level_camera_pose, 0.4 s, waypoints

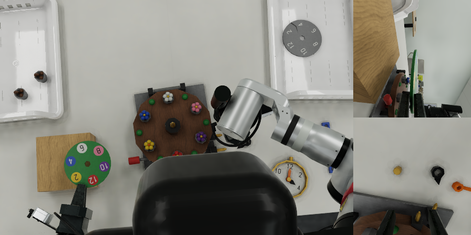R 140 1093 184, 1 100 1, 38 1 -93, 45. L -235 1045 11, 14 12 98, 2 -99 12, 4. Camera 1181, 0 98 19, 100 0 0
R535773296501600501538501407045 L441761253514512598502401512004

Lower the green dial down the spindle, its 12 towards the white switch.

R550784287500600500558500419046 L465756266524509597502400509000
